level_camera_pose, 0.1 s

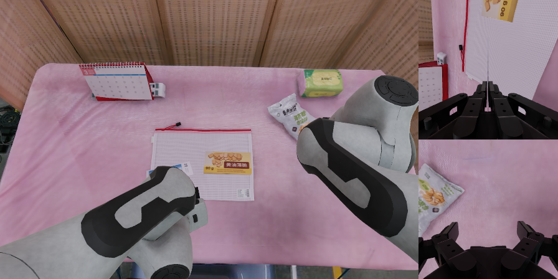R 304 686 229, 0 100 0, -2 0 -100, 85. L -113 742 165, -15 72 68, 14 69 -71, 3. Camera 850, 0 93 37, 100 0 0
R576671307500600500498500400085 L472686291485572568514569429003

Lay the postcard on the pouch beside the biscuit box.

R576671308500600500498500400085 L472683301494578562506562422000
